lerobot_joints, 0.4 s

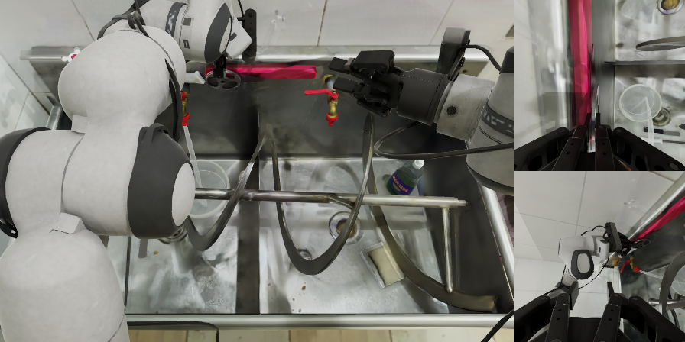R joints -22 -27 3 -146 85 110 -37, 505 -143 782, 56 79 -26, 0 -31 -95, 45. L joints -5 36 -5 -85 7 133 76, 762 86 521, 22 0 -98, -97 2 -22, 8. Camera 73 3 1250, 47 -1 -88, -1 -100 0
{"right_j1.pos": -21.6, "right_j2.pos": -26.7, "right_j3.pos": 2.8, "right_j4.pos": -145.7, "right_j5.pos": 85.3, "right_j6.pos": 110.0, "right_j7.pos": -36.7, "right_grip.pos": 51, "left_j1.pos": -5.1, "left_j2.pos": 35.7, "left_j3.pos": -5.5, "left_j4.pos": -84.7, "left_j5.pos": 7.2, "left_j6.pos": 132.8, "left_j7.pos": 76.4, "left_grip.pos": 10}

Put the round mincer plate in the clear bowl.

{"right_j1.pos": -21.6, "right_j2.pos": -26.7, "right_j3.pos": 2.8, "right_j4.pos": -145.7, "right_j5.pos": 85.3, "right_j6.pos": 110.0, "right_j7.pos": -36.7, "right_grip.pos": 51, "left_j1.pos": -4.1, "left_j2.pos": 21.1, "left_j3.pos": -5.6, "left_j4.pos": -100.2, "left_j5.pos": 5.9, "left_j6.pos": 134.4, "left_j7.pos": 73.8, "left_grip.pos": 0}
